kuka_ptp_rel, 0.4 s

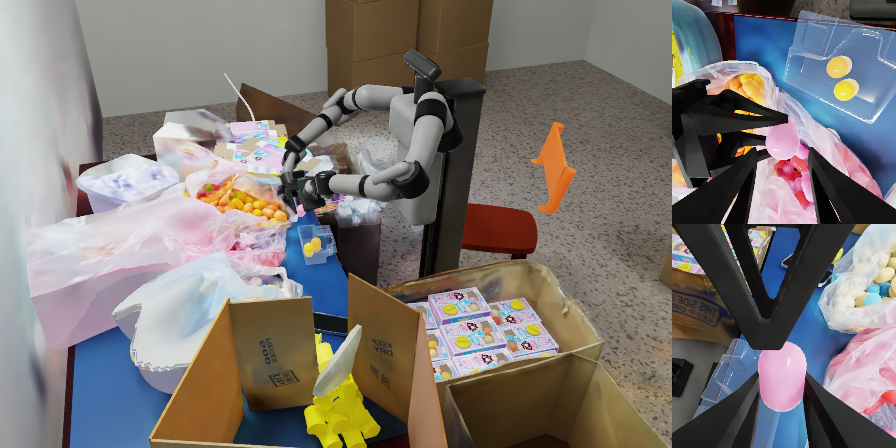R joints -7 68 -24 -124 21 3 -61, 366 -96 181, -6 82 -57, 100 8 2, 31. L joints -59 43 -75 -110 -36 -23 -37, 355 -61 221, 3 -57 -82, -7 81 -58, 40. Camera 856 1552 1296, -29 -77 -56, -94 35 0

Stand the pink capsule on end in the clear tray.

R: PTP_REL {A1 0.16, A2 -0.16, A3 0.06, A4 0.22, A5 -0.18, A6 -0.39, A7 0.03}
R: GRIP(25.4)
L: PTP_REL {A1 -0.05, A2 0.00, A3 0.02, A4 0.04, A5 0.05, A6 -0.07, A7 0.01}
L: GRIP(40.1)
